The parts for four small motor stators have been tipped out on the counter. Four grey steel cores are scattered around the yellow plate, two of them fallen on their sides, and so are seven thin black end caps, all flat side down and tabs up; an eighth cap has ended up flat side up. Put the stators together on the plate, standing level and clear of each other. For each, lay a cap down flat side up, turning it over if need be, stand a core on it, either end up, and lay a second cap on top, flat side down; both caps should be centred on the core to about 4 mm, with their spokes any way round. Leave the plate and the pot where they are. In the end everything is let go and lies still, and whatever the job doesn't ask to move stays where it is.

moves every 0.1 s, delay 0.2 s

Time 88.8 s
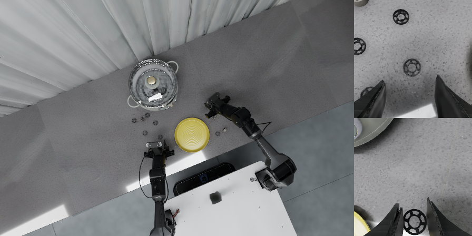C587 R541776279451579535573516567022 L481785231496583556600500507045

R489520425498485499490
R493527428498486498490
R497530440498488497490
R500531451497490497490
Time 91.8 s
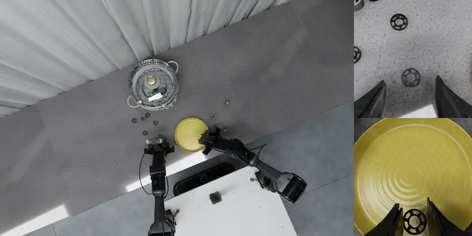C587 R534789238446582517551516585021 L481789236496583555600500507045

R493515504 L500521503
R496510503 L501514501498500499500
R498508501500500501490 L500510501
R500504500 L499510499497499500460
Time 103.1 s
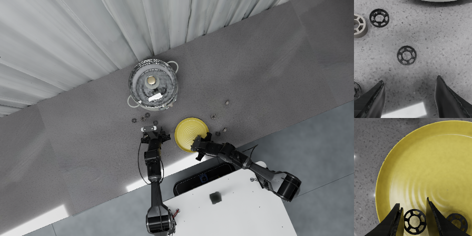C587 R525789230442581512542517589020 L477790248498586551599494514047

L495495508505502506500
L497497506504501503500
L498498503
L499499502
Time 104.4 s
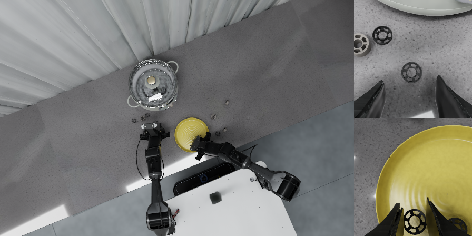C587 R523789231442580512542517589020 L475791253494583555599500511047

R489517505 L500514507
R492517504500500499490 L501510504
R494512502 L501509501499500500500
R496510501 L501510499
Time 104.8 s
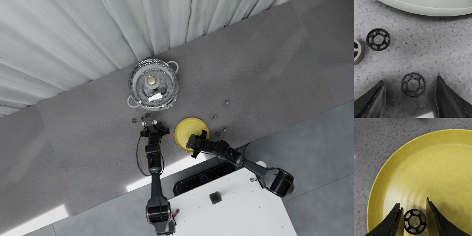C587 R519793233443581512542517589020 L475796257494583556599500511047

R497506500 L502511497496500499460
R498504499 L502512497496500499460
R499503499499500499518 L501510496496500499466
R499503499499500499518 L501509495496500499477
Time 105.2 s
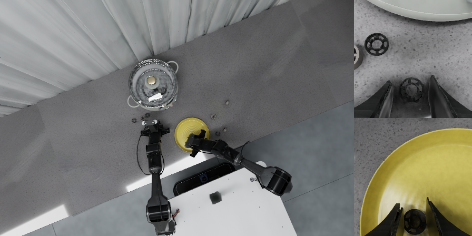C587 R518796234443581512542516589020 L475796258494582557599500511029

R500503499499500499514 L500507496497500499477
R500503499 L501505496497500499477
R500489499500500501500 L501486498500500500490
R500475499501500503500 L501467501503499500490
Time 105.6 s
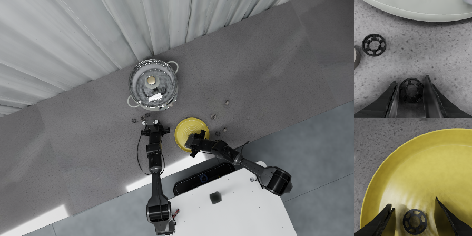C587 R518796234443581512542516589036 L476796258494582557599500510023

R502465502497502505506 L505462499503496494490
R505458505493505506506 L508457498503492489490
R507456509484509509507 L515463496502488480490
R509457513477512512500 L521469494500484472490
R507449516470513519505 L529472494498481464490
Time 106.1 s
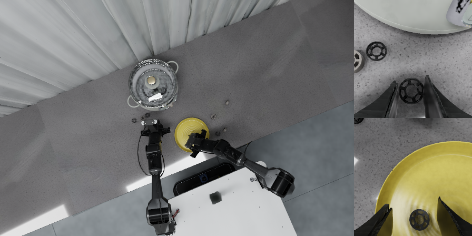C587 R518788234440579510543521588042 L477789258496581558599494514023

R504441518466513525500 L533471494497478459490
R503429523467511533505 L537469494496477455490
R503420527470509538500 L540466495495477453490
R506419530476507539505 L540462496494479451490
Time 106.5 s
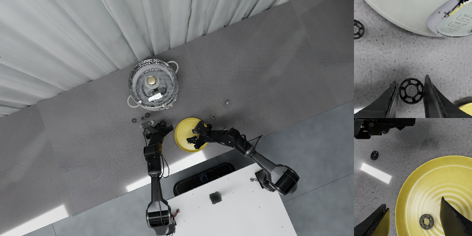C587 R520774242427568500550555567048 L485784257513581557585462536023

R509421531480505539500 L541459496493480450490
R510434526485503534500 L541455496491482449490
R511445521488501529500 L541451496490483448490
R508458511492499522500 L540446495489486447490
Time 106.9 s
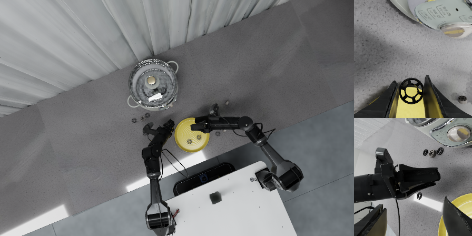C587 R522752256407536501532583545053 L496776256536573558546432557023

R506467504495497517500 L538442495489488447490
R503475495497495512500 L535439495488490446490
R501480491498494510500 L533437494488492445490
R500482488498494508500 L528437494487494445490
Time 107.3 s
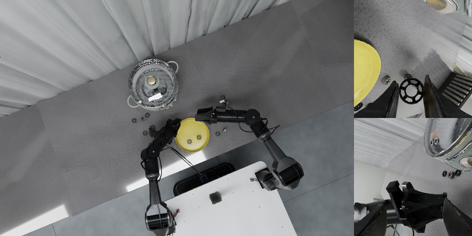C587 R524744264402519506520591537053 L506766257556556561496429570023

R500482488498494508500 L524438494487497446490
R500483488498494507500 L519446493488500452490
R500483488498494507500 L516452493490502458490
R500485488498494506500 L513463493493504467490
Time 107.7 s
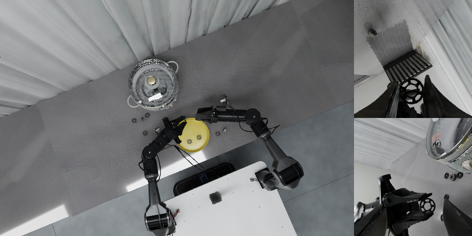C587 R524743264402518506519591537053 L512752259569532565454451574023

R501489490499495505500 L511471493495505474490
R501493493500497503500 L510477492498506481490
R501497497 L509480490499507486490
L509481489500507489490
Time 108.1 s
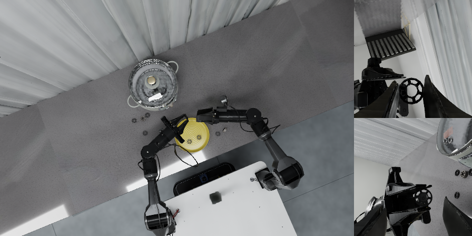C587 R524739262401513502512592536053 L514746260572519567440470574023

L510482488501507490490
L510482488501508490490
L510482488501508490490
L510484489501507491490
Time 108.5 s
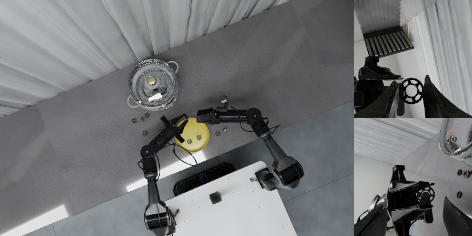C587 R524739262401512501511592536053 L514745261572518567438472574023

L508487492501505494490
L506491494501504496490
L504495496501503498490
L502496497
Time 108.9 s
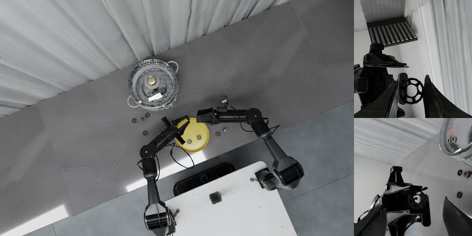C587 R524739262401512501511592537053 L516742259576512564440477576023

L501498499
hold
hold
hold
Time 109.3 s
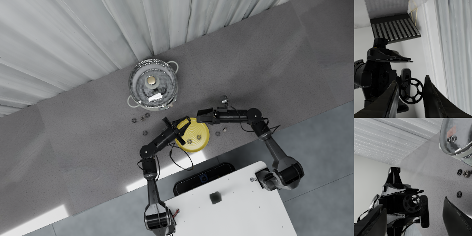C587 R524739262401512501511592536053 L516741258578511562441477578023

R498498501
R495497503
R490495504
R484495505
R481502504
R478507501
R480510499
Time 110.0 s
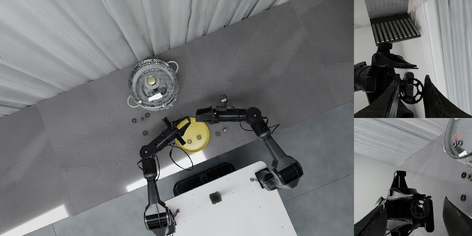C587 R522736262401510501510592537053 L516741258578511562441477578023

R483509499
R487507500
R491505501
R494504502
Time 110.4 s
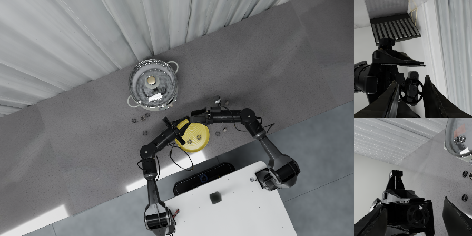C587 R517738261401511500511592537053 L516741258578511562441477578023

R495504502
R496504502
R496504502
R496504503
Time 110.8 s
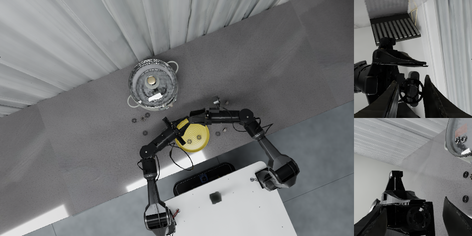C587 R516738261401511500510592537053 L516741258578511562441477578023

R497504503
R497503502
R498501501
hold
hold
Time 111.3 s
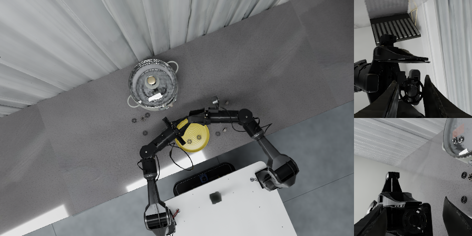C587 R515740261401512501511592536053 L516741258578511562441477578023

hold
R500499500500500500460
R500499500499500500460
R500500500499500500460
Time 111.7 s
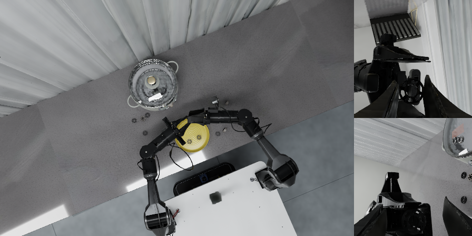C587 R515740261401512501512592536047 L516741258578511562441477578023

R500500500500500500479
R501500500500500500480
R501500500500500500480
L500500500500500500525
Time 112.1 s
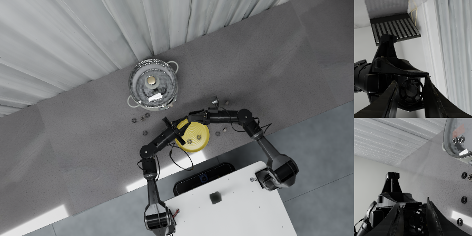C587 R515740261401512501511592536021 L516741258578511562441477578023

L500500500500500500525
L500500500500500500521
hold
hold
hold
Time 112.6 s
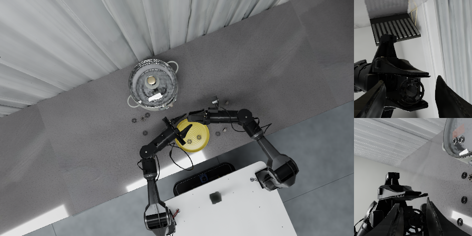C587 R515740261401512501511593536021 L516741258578511562441477578047

hold
R503499501 L496502498
R506497503 L493504496
R511502502501499494490 L486509493504500506500
R517508500503499490490 L482513490507501511500
R516523494506499482490 L479516490514502519500
R514535487508498477490 L479518490518503526500
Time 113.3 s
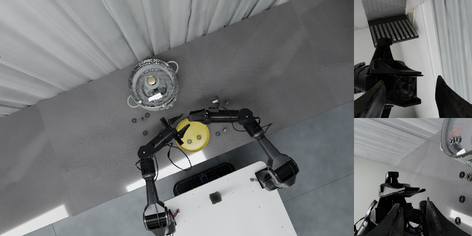C587 R517741262401515501514592536021 L513743258576511563441474576047

R513552483512498470490 L478522492523504534500
R513565482515499466490 L476525494526506539500
R515570485521499464490 L474526496527508543500
R518570490526499464490 L473527497527509545500
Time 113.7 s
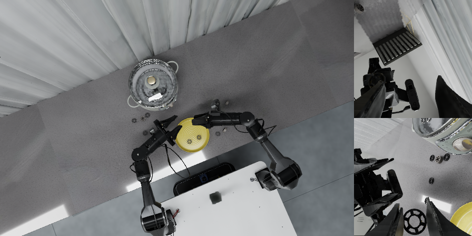C587 R522752256408539499535582545021 L504748257573519565454443568047

R519564496529497467490 L472530500526510545495
R519559500531496470490 L470532502525511546495
R515547505529495477490 L468534503524513546500
R511537508527494482490 L466534503523514547500
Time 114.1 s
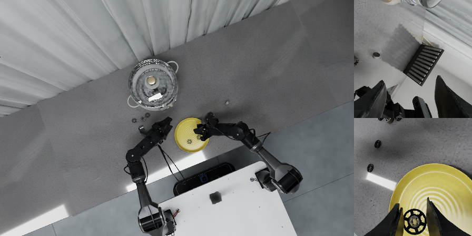C587 R527775248430571505556551565021 L495754256568532566495413548045

R506525511522495489490 L464533503523515547500
R503517513517497494490 L463532503522516547500
R501508514513499498490 L460531503521517548500
R500502515510500500490 L459531503520517548500
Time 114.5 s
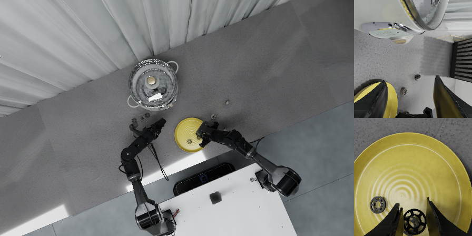C587 R532788245445582513556525579021 L484763257560546565544413521043

R499499515509501501490 L456531504519518548500
R499498515509501501490 L455532504517520548500
R499498515509501501490 L454534504515520546500
R499498515509501501490 L454535503513520545500
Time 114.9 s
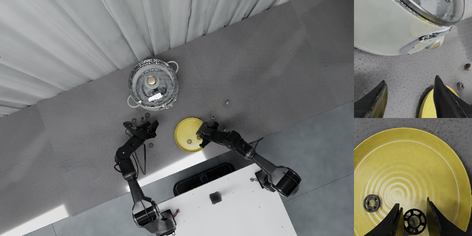C587 R532789245446583515556523579021 L473771257550558564581442489043

R499498512507501501490 L460534502510518539500
R499498509505500500490 L464532502508516533500
R499499505503500500490 L473525502505511524500
R499500503 L479520502503507518500
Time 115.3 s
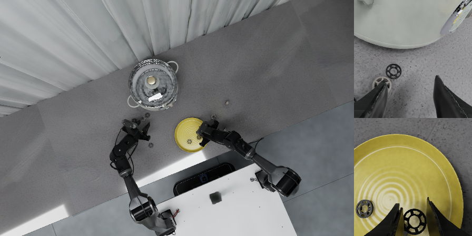C587 R532789248445581520557519580021 L462781257540567562591481463043

R499499502 L485512502502503512500
L488506502502500509500
L490502502502499507500
L490501501501499506500
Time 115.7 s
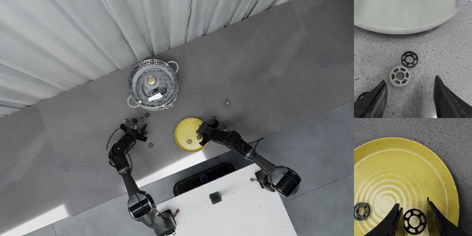C587 R532789249445581521556517581021 L458787257537571561588494453043

L491501500501499505500
L492501500500498505500
L493501501500499504500
L496501500500499503500
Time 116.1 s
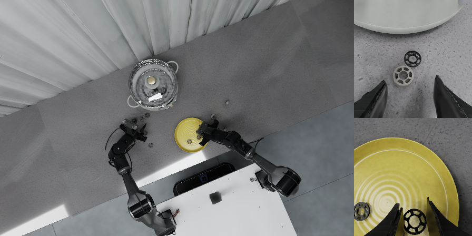C587 R532789249445581521556517581021 L457787258535571561588497453043

hold
hold
hold
hold
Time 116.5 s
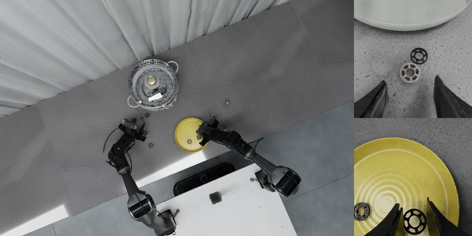C587 R532789249445581521556517581021 L456788258532572562589499454043

hold
R497501502 L503500504
R494501504 L505501509
R490502506 L507506514
R487504508 L509512519
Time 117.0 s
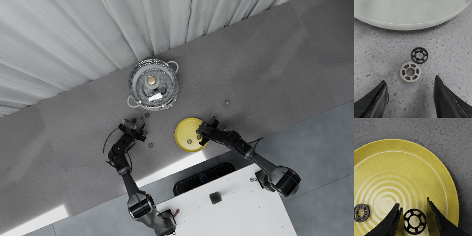C587 R531789250445581521556517581021 L456787258532572562589500454043

R487509508 L508521516
R488513507 L505525512
R492515504 L502520507
R495514502 L502515505
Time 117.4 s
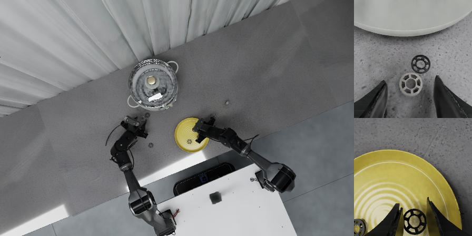C587 R527791252446581521556516581021 L458791262532572561589500454043

R497508501 L503509503
R498505500 L504506502
R500503499 L504504502
L504504502
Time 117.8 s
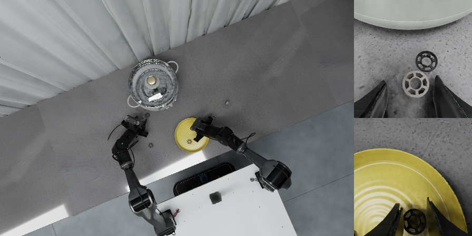C587 R526795254446582521556516581021 L457795263531572562589501455043

L504503502
L503503502
L503503501
L502502501
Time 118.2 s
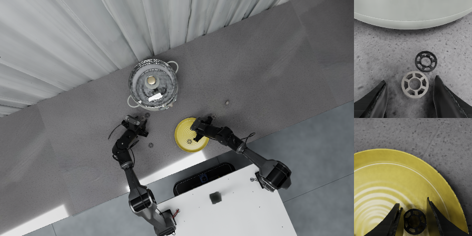C587 R526796254446581521556516581021 L458795263531572562589500455043

R501500498
R501500498
R501500498
hold
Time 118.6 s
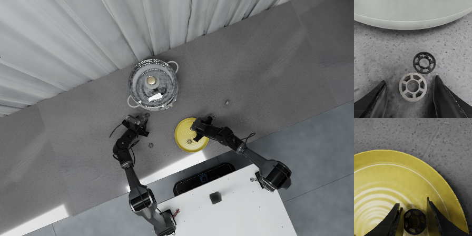C587 R525796254445581522557517581021 L458796263532572562589500454043

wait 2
R500501499500500500517 L499503500
R500501499500500500517 L500506500
R500501499500500500514 L500507499499499500460
R501501501 L500508499499499499460
R501489502501500501500 L499507498499500500471
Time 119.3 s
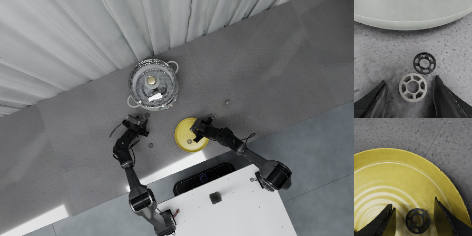C587 R525796253445581521556517581036 L458796264532572562589500454036

R501478501503500503500 L499504498499500500475
R506471501503499501500 L499502498499500500475
R511466503503498499500 L499501498499500500475
R526471503502494495500 L499484498501500502490
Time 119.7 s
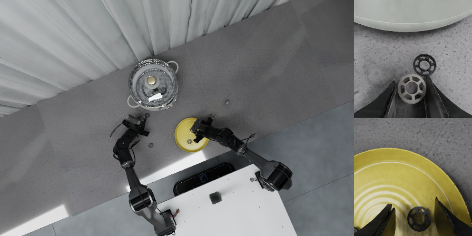C587 R526794252445580521556517581036 L458796264532571563589500455025

R539474504502490492500 L500467498504500503490
R554483498502481490500 L506460496503500503490
R562490492501475488500 L513457495503500502490
R561498483498471491500 L530461491501500500490
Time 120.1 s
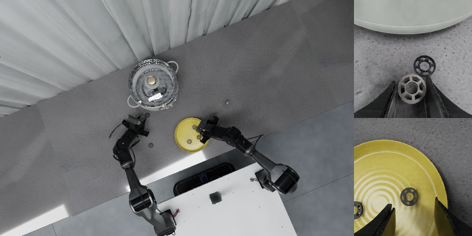C587 R535786252448584518550512586036 L458793264531571564589502455025

R557503476496469494500 L543467488
R544507474495472498500 L558473480499499499490
R532508475495475501500 L564477477
R519509480494483502500 L566483470500497500490
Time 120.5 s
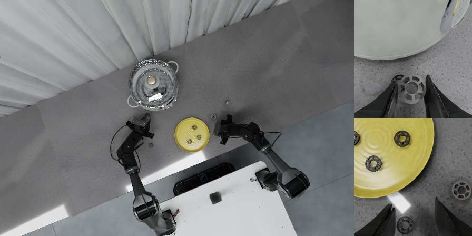C587 R555784249453588503523508597036 L469782261531570564589502454025

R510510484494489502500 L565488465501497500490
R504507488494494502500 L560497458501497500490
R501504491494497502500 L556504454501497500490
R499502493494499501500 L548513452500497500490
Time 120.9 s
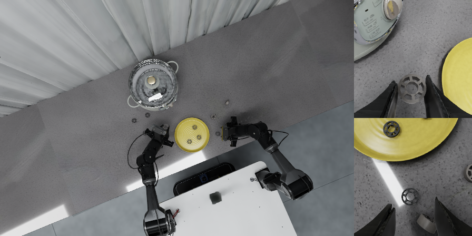C587 R562787245453588495505508600036 L493776250532570564589500455025

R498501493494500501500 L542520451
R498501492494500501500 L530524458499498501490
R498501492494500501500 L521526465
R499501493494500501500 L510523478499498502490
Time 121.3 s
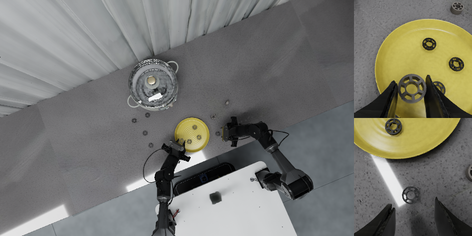C587 R562787245453588494503508600036 L511779232533570563589499455025

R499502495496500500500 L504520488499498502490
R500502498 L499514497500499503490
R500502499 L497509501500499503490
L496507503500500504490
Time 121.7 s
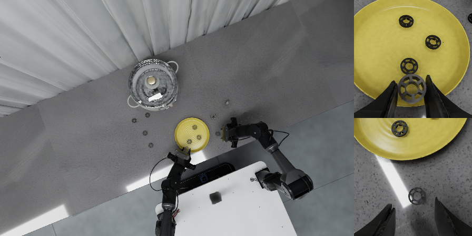C587 R562787243452587491503512599036 L516785223533571563590497457025

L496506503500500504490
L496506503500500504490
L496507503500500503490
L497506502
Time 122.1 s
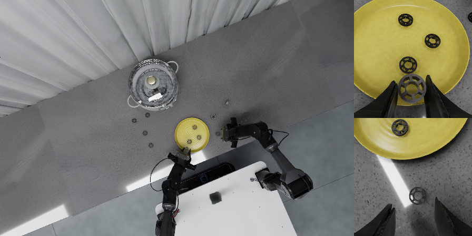C587 R562787243452587490503513599036 L516785223532570563590498457025

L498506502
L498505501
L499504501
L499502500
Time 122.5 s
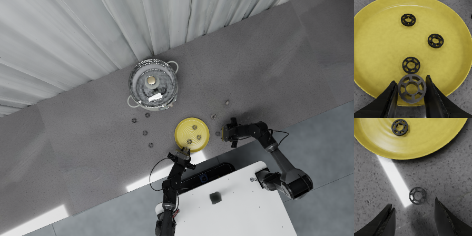C587 R562787243452587490503513599036 L516786224531571564590499457025

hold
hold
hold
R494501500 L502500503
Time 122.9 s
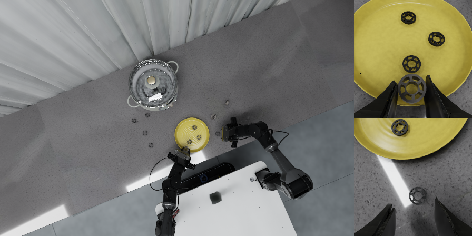C587 R562787243452587490503513599036 L516786224531571563590499457025

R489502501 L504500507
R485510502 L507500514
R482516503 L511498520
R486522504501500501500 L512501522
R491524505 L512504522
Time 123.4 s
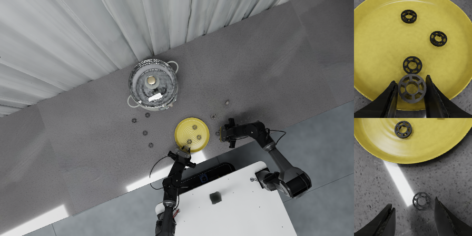C587 R559789242453587488502515599036 L516788226530572562590500456025

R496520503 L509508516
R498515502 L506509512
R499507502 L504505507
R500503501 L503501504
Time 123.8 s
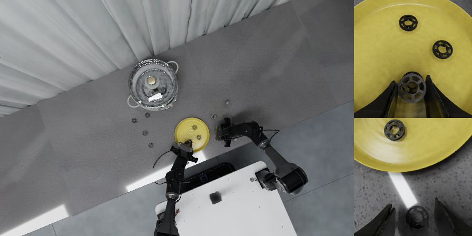C587 R556796243452587488503515599036 L519792231530573562590500457025

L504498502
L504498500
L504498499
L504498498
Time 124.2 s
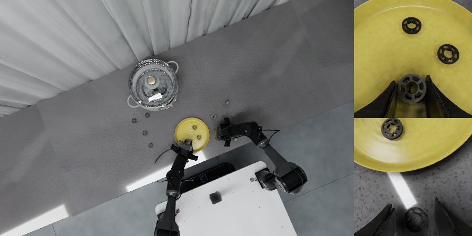C587 R556797243452587489503515599036 L519794233529571563591500457025

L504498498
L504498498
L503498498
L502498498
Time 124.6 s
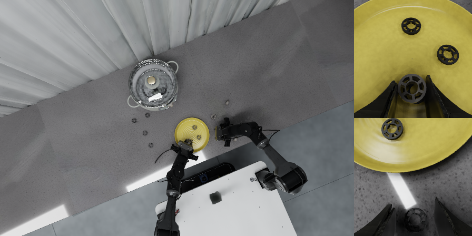C587 R556797243452587489503514599036 L519794233530571564591500457025

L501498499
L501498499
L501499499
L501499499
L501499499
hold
